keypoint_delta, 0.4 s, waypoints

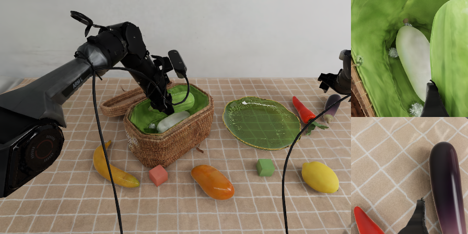R 541 414 576, 43 75 50, 75 1 -66, 68. L -17 371 458, 39 90 21, 26 11 -96, 42. Camera 516, 1 67 74, 100 -1 0

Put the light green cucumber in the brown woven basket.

R500499501496501501504500496 L505539509483500522505512442
